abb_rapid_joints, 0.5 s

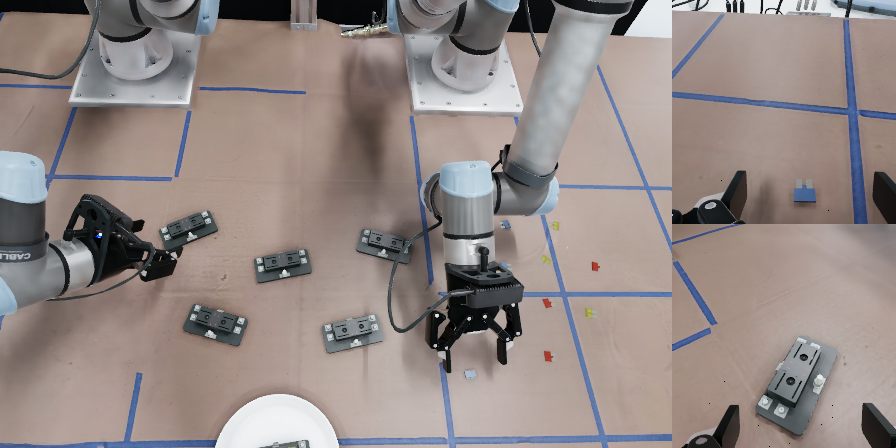R joints 80 -57 95 -84 -72 -162, 469 -238 44, -60 42 -68, 57 82 0, 87. L joints -89 -133 -118 34 95 -4, 690 282 35, 78 11 -61, 14 -99 0, 88. Camera 871 14 798, -50 6 -86, 2 100 6
T_ROB_R: MoveAbsJ [79.9,-57.2,94.7,-84.3,-72.1,-162.4], vmax, fine, tool0;
T_ROB_R: g_MoveTo 87.3;
T_ROB_L: MoveAbsJ [-88.6,-133.1,-118.0,33.7,95.0,-4.1], vmax, fine, tool0;
T_ROB_L: g_MoveTo 87.6;

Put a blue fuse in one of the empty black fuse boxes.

T_ROB_L: MoveAbsJ [-88.7,-134.7,-118.9,37.7,95.3,-3.8], vmax, fine, tool0;
